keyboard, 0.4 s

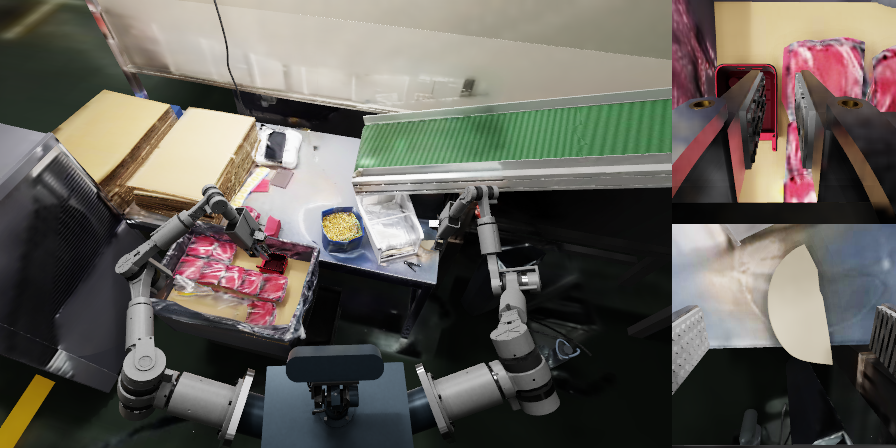R 365 1237 762, -13 99 10, 22 -7 97, 81. L -255 1130 642, 33 94 -9, -23 -1 -97, 16. Camera 1311, -1 83 56, 100 1 0

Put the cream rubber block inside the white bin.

R> d5 f19 w8 k3 q11 j2 L> z2
